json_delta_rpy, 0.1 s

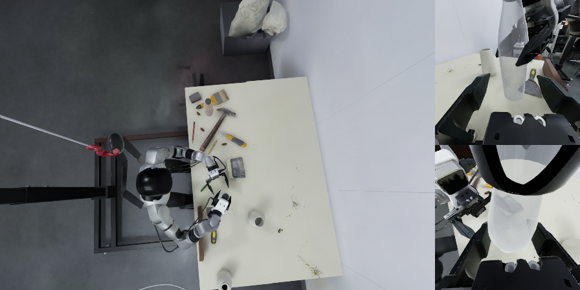R 327 -89 162, 45 73 -51, 84 -55 -4, 53. L 309 -61 139, 29 -96 0, -96 -29 -3, 80. Camera 283 -45 1360, 3 18 -98, 99 -11 1

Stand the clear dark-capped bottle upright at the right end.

{"right": {"position": {"x": 5.2, "y": -10.1, "z": 0.2}, "rotation": {"roll": -0.1, "pitch": 0.2, "yaw": -2.6}, "grip": 0.15}, "left": {"position": {"x": -0.4, "y": 15.4, "z": -2.5}, "rotation": {"roll": -0.3, "pitch": 0.1, "yaw": 2.5}, "grip": 1.00}}
